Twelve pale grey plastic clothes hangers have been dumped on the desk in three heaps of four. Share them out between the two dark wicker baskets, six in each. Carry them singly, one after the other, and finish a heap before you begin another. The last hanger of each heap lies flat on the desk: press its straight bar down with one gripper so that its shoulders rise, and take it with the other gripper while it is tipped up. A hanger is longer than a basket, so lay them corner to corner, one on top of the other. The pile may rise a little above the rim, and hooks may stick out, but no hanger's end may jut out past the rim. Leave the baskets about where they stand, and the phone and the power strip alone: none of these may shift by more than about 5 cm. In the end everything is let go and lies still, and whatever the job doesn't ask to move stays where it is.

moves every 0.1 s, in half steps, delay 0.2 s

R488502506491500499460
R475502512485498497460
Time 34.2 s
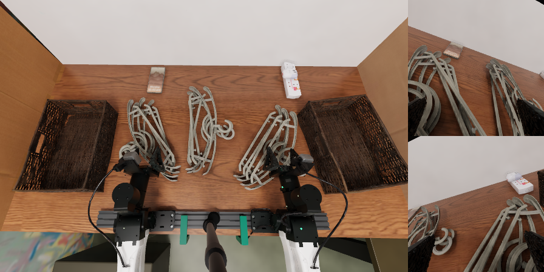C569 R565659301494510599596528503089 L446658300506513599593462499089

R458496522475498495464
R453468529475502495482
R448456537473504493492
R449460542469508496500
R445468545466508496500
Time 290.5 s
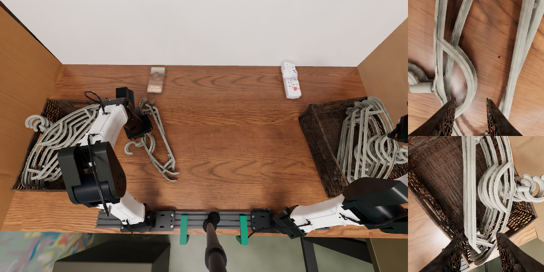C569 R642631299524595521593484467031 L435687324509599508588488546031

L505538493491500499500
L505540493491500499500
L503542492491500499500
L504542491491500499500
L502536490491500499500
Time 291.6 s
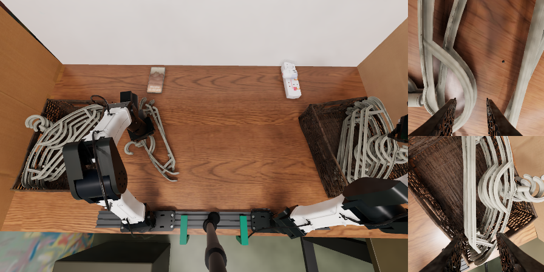C569 R642631299524595521593484467031 L435693324509599507588489546031

L501508498
hold
hold
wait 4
L499498502500500500469
L499498502500500500469
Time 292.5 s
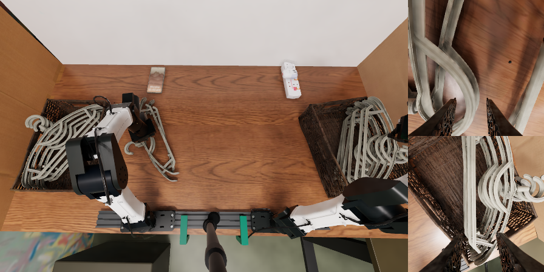C569 R642631299524595521593484467031 L436695323510599503588489546031

L499498502500500500489
L499498502500500500490
L499498502500500500490
L499482502
L499464504
L500436507
L498414513508500503490
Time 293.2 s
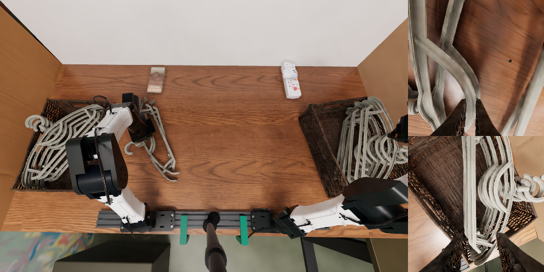C569 R642631299524595521593484467031 L436695322511599502588490546011

L497398518510500502490
L495386521515500503490
L495396521517500504490
L496414517515500503490
L496442512513500502490
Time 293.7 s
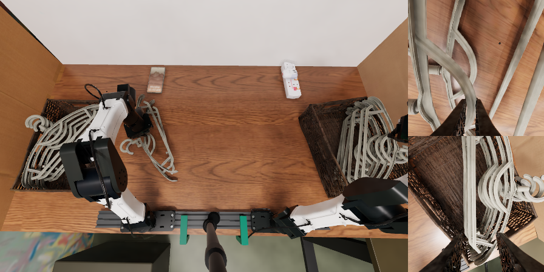C569 R642631299524595521593484467031 L436682322511599498588491547011

L496460509512500504490
L498466506510502502490
L498466506510502502490
L497466508510502502490
L499468509510500502490
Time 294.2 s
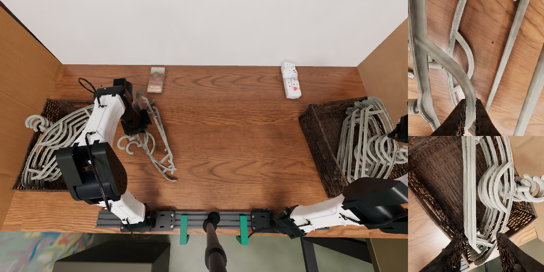C569 R642631299524595521593484467031 L436677323511599499588491547011

L498472506510500502490
L498482503506500502490
L499494502
hold
L498504499
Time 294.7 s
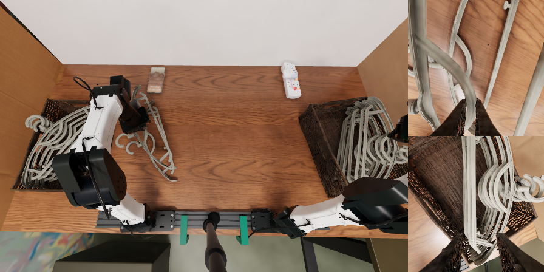C569 R642631299524595521593484467031 L436672324510599504588489546011

L498504499
hold
hold
L498504499
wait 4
L490488498502506504490
L479472495503512509490
L453450494507522517490
L429430497513530524490
L405418497517536529490
L394416495516542533490
